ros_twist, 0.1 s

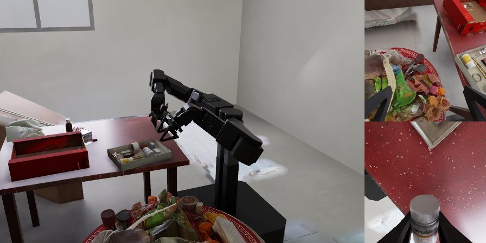R 373 -208 92, 1 1 -100, 86 -51 0, 33. L 511 291 256, 78 -14 -61, -17 -98 0, 99. Base. Camera 899 1558 803, -34 -88 -34, -93 36 0

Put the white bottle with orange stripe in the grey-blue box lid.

right_twist: {linear: {x: 0.036, y: 0.137, z: 0.037}, angular: {x: -0.06, y: -0.08, z: 0.53}}
right_gripper: {position: 0.000}
left_twist: {linear: {x: 0.000, y: 0.000, z: 0.000}, angular: {x: 0.00, y: 0.00, z: 0.00}}
left_gripper: {position: 0.099}
cmd_vel: {linear: {x: 0.000, y: 0.000}, angular: {z: 0.00}}
